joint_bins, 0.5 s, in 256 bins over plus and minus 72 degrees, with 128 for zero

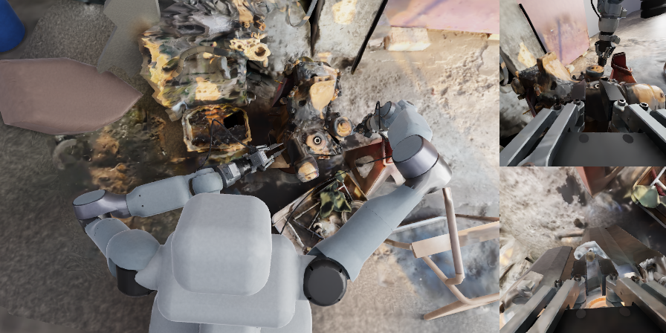R joints -134 -50 44 59 -111 -10 38, 610 -446 320, 28 20 -94, -94 27 -23, 13. L joints 26 -49 41 -119 -32 14 -12, 441 -135 481, 57 -81 -16, -81 -52 -28, 18. Camera -49 -39 1575, 35 1 -94, 6 -100 1

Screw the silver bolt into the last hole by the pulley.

125 132 139 127 166 171 126 0 128 128 128 128 128 128 128 47
